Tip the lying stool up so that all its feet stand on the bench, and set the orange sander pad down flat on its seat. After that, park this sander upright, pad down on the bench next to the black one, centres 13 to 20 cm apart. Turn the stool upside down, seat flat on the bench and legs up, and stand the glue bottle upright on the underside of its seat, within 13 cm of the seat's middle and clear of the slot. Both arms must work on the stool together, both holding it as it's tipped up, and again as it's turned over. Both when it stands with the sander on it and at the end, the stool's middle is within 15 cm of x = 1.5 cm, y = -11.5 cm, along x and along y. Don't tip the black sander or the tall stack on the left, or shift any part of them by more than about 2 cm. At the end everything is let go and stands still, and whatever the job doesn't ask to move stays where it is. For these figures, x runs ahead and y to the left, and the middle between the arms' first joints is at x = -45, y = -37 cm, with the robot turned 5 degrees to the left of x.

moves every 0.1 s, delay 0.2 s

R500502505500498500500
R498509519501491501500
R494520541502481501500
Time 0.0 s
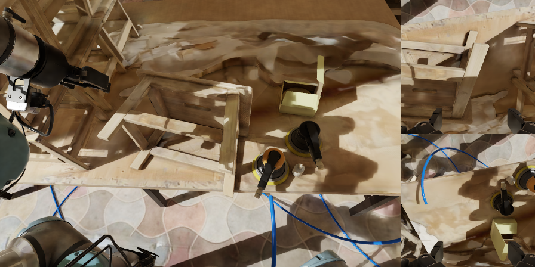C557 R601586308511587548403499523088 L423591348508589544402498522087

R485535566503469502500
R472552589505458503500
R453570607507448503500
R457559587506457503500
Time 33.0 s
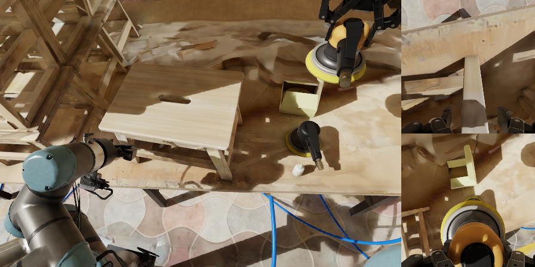C557 R564585358500600499592500460067 L419648341500580560404483523065

R552590503500493500490
R557604494500492500490
R558613483500491500490
R546591483501493500490
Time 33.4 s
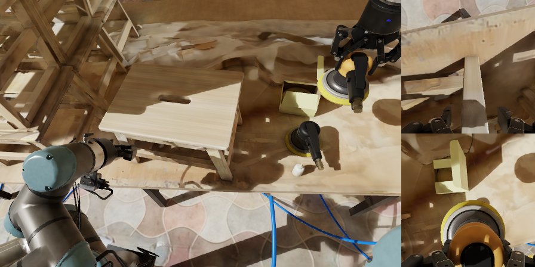C557 R579610361500600499594500466067 L419648341500580560404483523065

R547600473501492500490
R544603463501492500490
R542606454501491500490
R537603448500491500490
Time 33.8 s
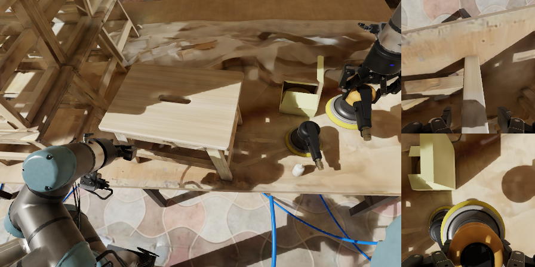C557 R591635356500600499596500473067 L419648341500580560404483523065

R529591447500492500490
R521574453500493500490
R514554463500495500490
R509534476501497500490
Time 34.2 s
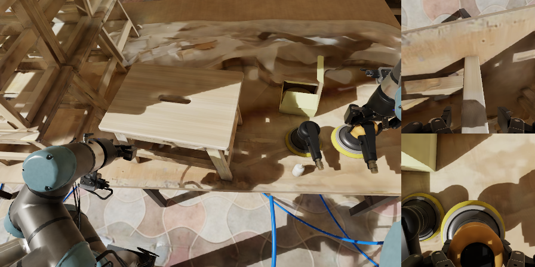C557 R600659345500600499598500480067 L419648341500580560404483523065

R505519486
R503509493
R501504498
hold
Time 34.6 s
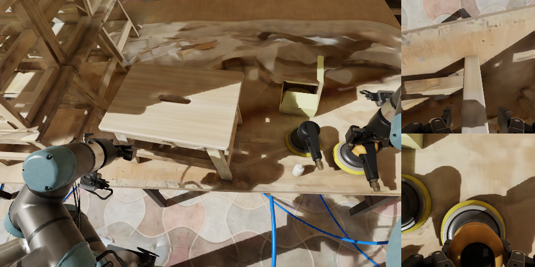C557 R603670337500600499599500483067 L419648341500580560404483523065

hold
hold
R501498501
R501498501
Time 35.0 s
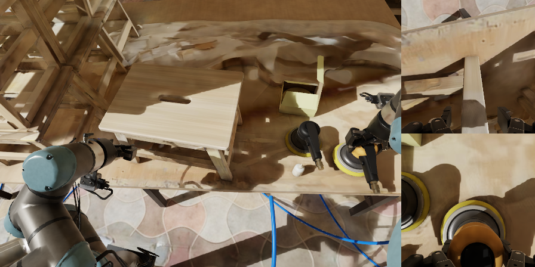C557 R603671337499600500599500483067 L419648341500580560404483523065

R501502501
R501506501
R500509501
R500511500
R500509500
R500507500
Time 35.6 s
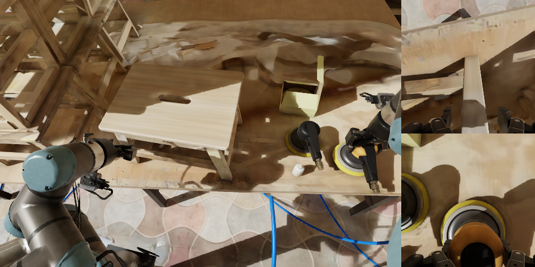C557 R603671337500600500599500483067 L419648341500580560404483523065

R500504500499500500520
R500503500499500500520
R500502500499500500520
R500501500500500500520
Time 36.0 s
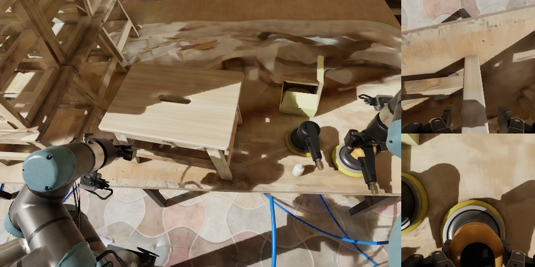C557 R603673337500600500599500483067 L419648341500580560404483523065

R500484501500500500518
R500467501
R500458501505505500500
R499454501510509500500
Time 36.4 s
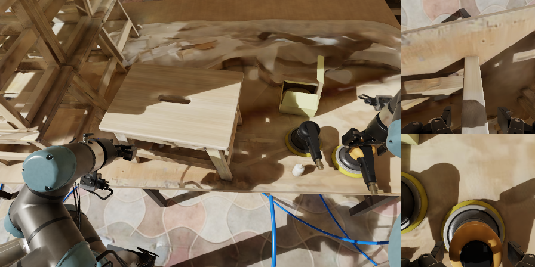C557 R603672337500600500599500483087 L419648341500580560404483523065

R497457502516514501463
R495462502519517501463
R488467504522519503463
R483470505523520504490
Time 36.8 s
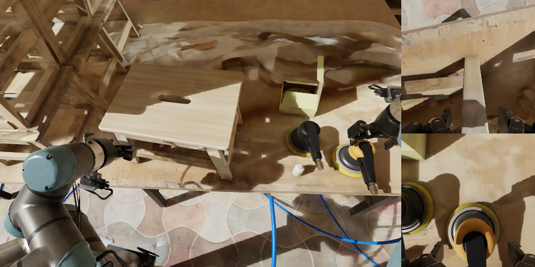C557 R603662338500600508597502477087 L419648341500580560404483523065

R477473506524520506476
R474475507525519507490
R472476507525518509500
R470477507525517511500
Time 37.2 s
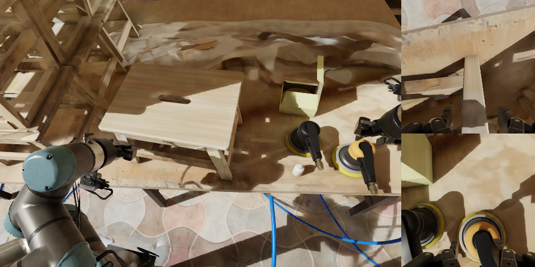C557 R599654339500596527592510463050 L419648341500580560404483523065

R469477507525516513500
R468476507525516514500
R467476508525515516500
R466476508525513517500
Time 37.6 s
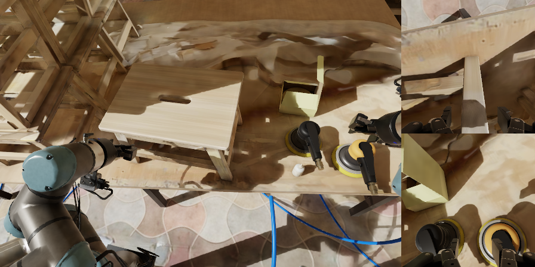C557 R593649341498588547584527454050 L419648341500580560404483523065

R466476508524512519500
R466476507524510520500
R466476507523508521500
R465476507522506522500
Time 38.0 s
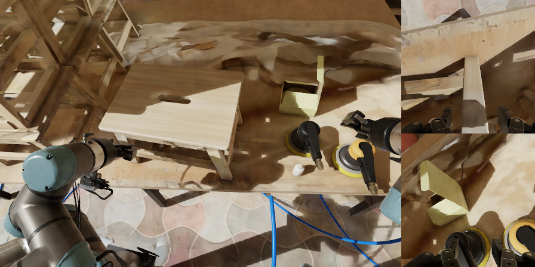C557 R585643343493576565574548452050 L419648341500580560404483523065

R464475507521504524500
R464475507521502525500
R465476507518501523500
R466477506516500521500
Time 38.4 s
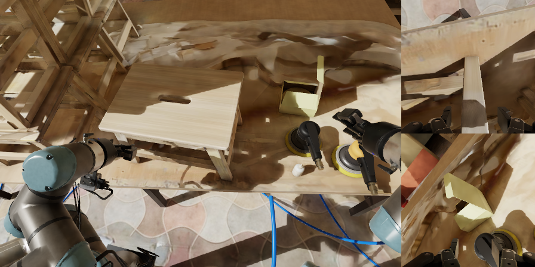C557 R576637345485560579561568460050 L419648341500580560404483523065

R474483504511500515500
R482489502507500510500
R490495501503500505500
R494498501501500503500
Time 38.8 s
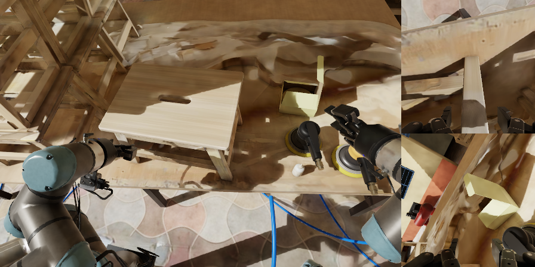C557 R569631346477545586548583470050 L419648341500580560404483523065

R497500501
R498501501
hold
hold
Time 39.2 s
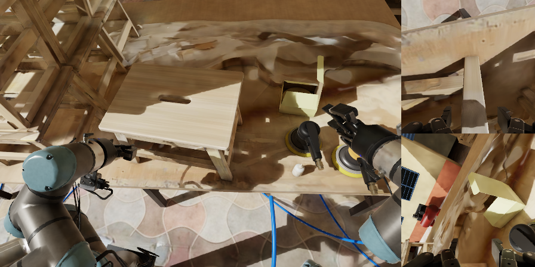C557 R567630346475542587545585472050 L419648341500580560404483523065

hold
R498500501
R495498505501499502500
R490495510502499503500
R483492516504499505500
R475489521506498507500
